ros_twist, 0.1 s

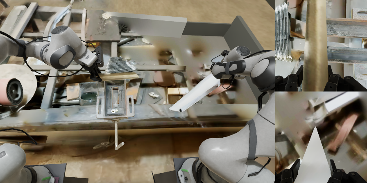R 653 -734 310, 30 -20 -93, -58 -82 0, 62. L 532 118 411, 1 -35 -94, -100 -8 2, 49. Camera -16 -14 1152, 51 -11 -85, -6 -99 9

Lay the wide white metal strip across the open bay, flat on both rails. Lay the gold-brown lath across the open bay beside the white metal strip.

right_twist: {linear: {x: 0.081, y: 0.098, z: -0.001}, angular: {x: 0.00, y: 0.04, z: 0.28}}
right_gripper: {position: 0.023}
left_twist: {linear: {x: -0.011, y: -0.094, z: 0.006}, angular: {x: -0.01, y: 0.01, z: 0.50}}
left_gripper: {position: 0.009}
